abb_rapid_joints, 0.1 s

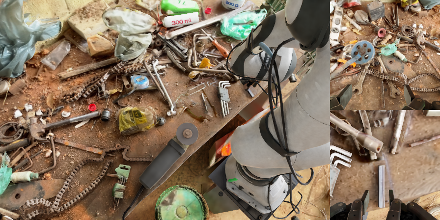R joints -42 8 -11 -163 6 170 -41, 210 -607 37, 0 0 -100, -30 -96 0, 38. L joints 9 -63 5 -164 -2 127 10, 345 384 396, 46 0 -89, 4 -100 2, 89. Camera 69 9 970, 30 -28 -91, -68 -73 0
T_ROB_R: MoveAbsJ [-41.6,7.8,-10.6,-162.8,5.9,170.2,-41.2], vmax, fine, tool0;
T_ROB_R: g_MoveTo 37.8;
T_ROB_L: MoveAbsJ [8.8,-63.4,4.6,-163.7,-2.0,127.3,9.7], vmax, fine, tool0;
T_ROB_L: g_MoveTo 88.8;

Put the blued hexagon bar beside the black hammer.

T_ROB_R: MoveAbsJ [-44.0,11.7,-7.4,-160.8,9.4,171.8,-44.3], vmax, fine, tool0;
T_ROB_R: g_MoveTo 37.2;
T_ROB_L: g_MoveTo 88.9;
